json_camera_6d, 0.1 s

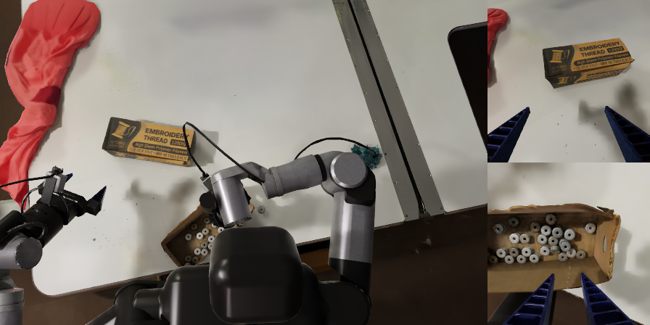R -35 152 1098, -8 23 97, 75 -63 21, 37. L -437 55 1025, 27 -55 79, 94 33 -9, 103. Camera 1221, 1 -29 -96
{"right": {"position": [-0.035, 0.152, 1.098], "rotation": [-0.654, -0.747, 0.124, 0.753, -0.625, 0.205], "gripper": 0.037}, "left": {"position": [-0.437, 0.055, 1.025], "rotation": [0.216, -0.769, -0.602, 0.938, 0.335, -0.090], "gripper": 0.103}}

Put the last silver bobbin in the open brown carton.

{"right": {"position": [-0.002, 0.147, 1.099], "rotation": [-0.705, -0.707, 0.063, 0.699, -0.676, 0.236], "gripper": 0.038}, "left": {"position": [-0.437, 0.055, 1.025], "rotation": [0.216, -0.769, -0.602, 0.938, 0.335, -0.090], "gripper": 0.103}}
